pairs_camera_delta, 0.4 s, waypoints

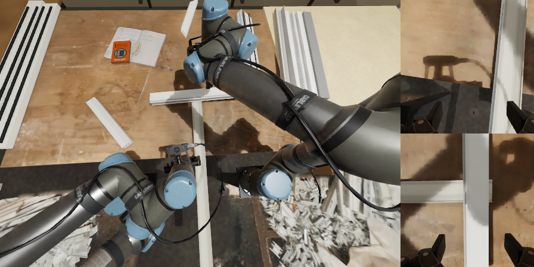R 36 -268 666, -4 29 96, -7 -96 28, 82. L -79 121 605, -11 -5 99, 97 -20 9, 88. Camera 737, 3 -28 -96

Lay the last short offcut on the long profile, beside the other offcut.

R: position x=+165 y=+7 z=-40 grip=+1 | L: position x=-147 y=-84 z=+17 rotation rx=-9.5 ry=-1.0 rz=-17.3
